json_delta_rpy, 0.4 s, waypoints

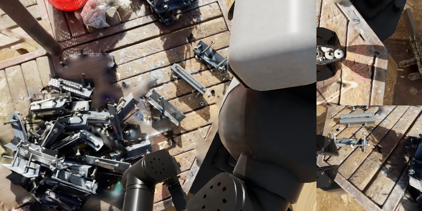R 157 -361 118, 4 50 -87, -18 -85 -50, 18. L 112 245 13, -11 8 -99, 63 78 -1, 20. Camera 171 210 1165, 7 -15 -99, -90 -45 0

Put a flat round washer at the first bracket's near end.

{"right": {"position": {"x": 0.0, "y": 0.1, "z": 0.0}, "rotation": {"roll": -0.1, "pitch": 0.0, "yaw": 0.0}}, "left": {"position": {"x": -0.1, "y": -15.6, "z": 24.9}, "rotation": {"roll": -1.0, "pitch": -0.3, "yaw": 1.1}, "grip": 0.00}}
